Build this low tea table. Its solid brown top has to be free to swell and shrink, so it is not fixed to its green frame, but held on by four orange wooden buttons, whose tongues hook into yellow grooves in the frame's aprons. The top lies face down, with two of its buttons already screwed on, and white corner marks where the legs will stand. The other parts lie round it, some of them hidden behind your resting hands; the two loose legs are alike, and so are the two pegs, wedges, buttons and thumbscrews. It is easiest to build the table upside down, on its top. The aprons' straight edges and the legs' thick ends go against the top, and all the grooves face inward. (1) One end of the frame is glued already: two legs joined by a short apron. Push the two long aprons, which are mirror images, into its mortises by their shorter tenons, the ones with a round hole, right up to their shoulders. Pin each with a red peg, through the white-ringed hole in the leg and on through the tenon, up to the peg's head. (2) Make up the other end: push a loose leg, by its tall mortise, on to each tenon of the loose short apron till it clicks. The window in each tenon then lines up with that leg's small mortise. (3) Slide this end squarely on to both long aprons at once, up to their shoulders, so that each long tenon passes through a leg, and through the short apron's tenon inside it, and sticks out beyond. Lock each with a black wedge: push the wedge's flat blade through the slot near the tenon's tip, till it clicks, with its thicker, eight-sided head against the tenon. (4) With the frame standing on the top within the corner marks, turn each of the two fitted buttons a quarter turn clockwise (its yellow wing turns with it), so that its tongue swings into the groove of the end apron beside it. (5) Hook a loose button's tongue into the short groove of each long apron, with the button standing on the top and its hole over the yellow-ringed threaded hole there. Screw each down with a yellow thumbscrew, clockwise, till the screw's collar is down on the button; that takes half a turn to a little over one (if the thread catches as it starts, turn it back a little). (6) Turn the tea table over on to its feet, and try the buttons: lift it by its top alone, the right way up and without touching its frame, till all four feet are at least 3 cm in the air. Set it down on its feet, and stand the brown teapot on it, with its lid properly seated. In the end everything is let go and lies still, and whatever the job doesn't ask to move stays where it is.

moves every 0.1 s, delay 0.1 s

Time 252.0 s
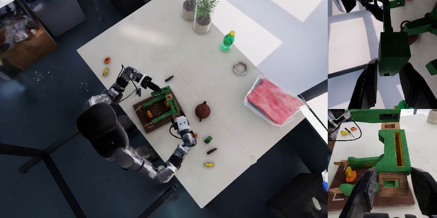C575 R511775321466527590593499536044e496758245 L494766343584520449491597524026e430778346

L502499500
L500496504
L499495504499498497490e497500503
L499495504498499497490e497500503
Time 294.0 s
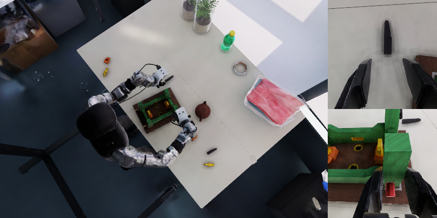C575 R512797330461550577589499546026e498763263 L497804376550579535557500418042e438773346

L503497499
L502498500
hold
hold
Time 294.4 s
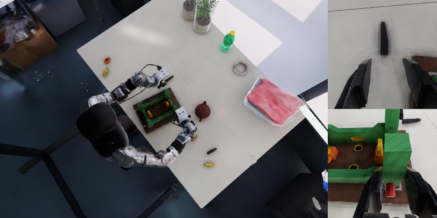C575 R512797330461550577589499546026e498763263 L498804376551578535556501417042e439773346

hold
hold
L502506503499501500500
L504511505500503500500
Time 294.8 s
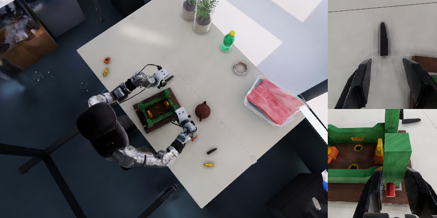C575 R512797330461550577589499546026e498763263 L498804376551578535556501417042e438772346

L503511505
L503510504
L504508504
L504508505
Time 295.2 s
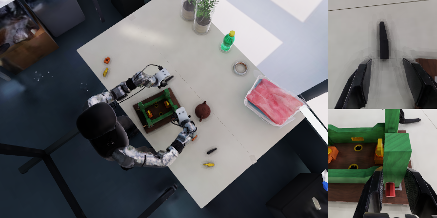C575 R512797330461550577589499546026e498763263 L499807377552579533554500416042e438771347

L504507506
L503506505
L503506505
L504506504
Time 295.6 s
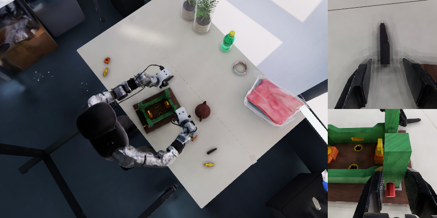C575 R512797330461550577589499546026e498763263 L501810378552579533554500416042e439770347

L503505503
L501503501
hold
hold
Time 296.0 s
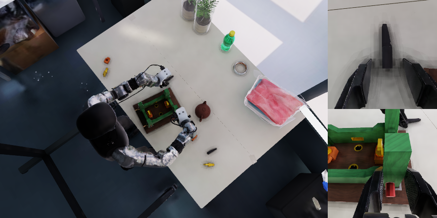C575 R512797330461550577589499546026e498763263 L502811379552579534554501416042e440770348

hold
L501500500500500500460
L500500500500500500460
L500500500500500500473
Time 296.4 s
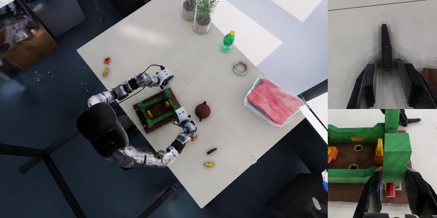C575 R512797330461550577589499546026e498763263 L502811379552579534554501416020e440770347

L500500500500500500488
L500500500500500500488
L500500500500500500488
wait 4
L500487500
L499473500
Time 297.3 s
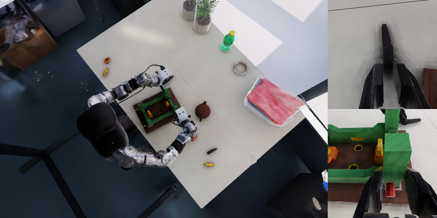C575 R512797330461550577589499546026e498763263 L502811379551579534554501416012e440769348

L492469494499513499490
L484472489499524500490
L472481481500533501490
L467490469499538501490
